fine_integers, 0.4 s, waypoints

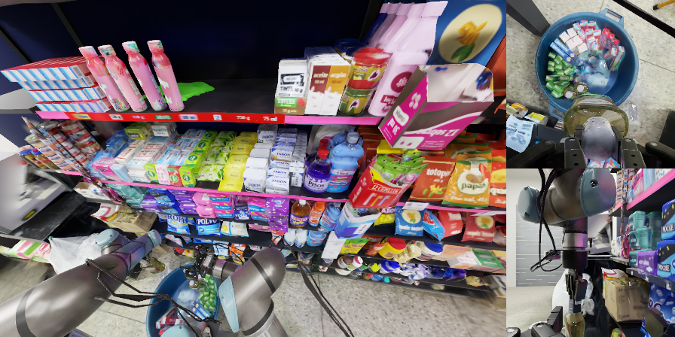R 291 433 897, 14 99 0, 99 -14 0, 87. L 267 711 803, 0 0 -100, -29 96 0, 34. Camera 80 -16 1773, 69 16 -70, 15 -99 -8
29064,43258,89741,-13158,-11397,-13096,8714,26663,71069,80320,-4539,31059,57,3436

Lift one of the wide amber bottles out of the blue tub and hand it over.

29063,43256,89747,-13172,-11398,-13082,8760,19766,61588,90571,-2000,31315,63,11
